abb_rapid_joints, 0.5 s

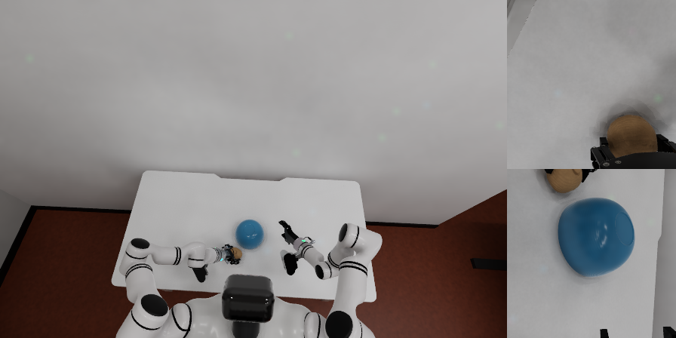R joints 69 87 -38 96 -37 -58 -106, 383 -130 122, 62 40 -67, 63 26 73, 61. L joints -42 -94 -10 -85 153 -30 139, 280 89 28, 25 -35 -91, 81 59 0, 62. Camera 9 -13 1320, 49 3 -87, 6 -100 0
T_ROB_R: MoveAbsJ [68.7,87.4,-37.6,96.5,-36.9,-57.8,-105.6], vmax, fine, tool0;
T_ROB_R: g_MoveTo 61.5;
T_ROB_L: MoveAbsJ [-42.2,-93.7,-10.4,-85.4,153.0,-30.4,139.1], vmax, fine, tool0;
T_ROB_L: g_MoveTo 61.7;

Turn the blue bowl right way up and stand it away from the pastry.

T_ROB_R: MoveAbsJ [68.2,89.7,-37.2,94.3,-35.7,-57.6,-105.8], vmax, fine, tool0;
T_ROB_R: g_MoveTo 19.7;
T_ROB_L: MoveAbsJ [-43.8,-86.8,-13.6,-96.5,149.5,-35.4,135.9], vmax, fine, tool0;
T_ROB_L: g_MoveTo 62.0;
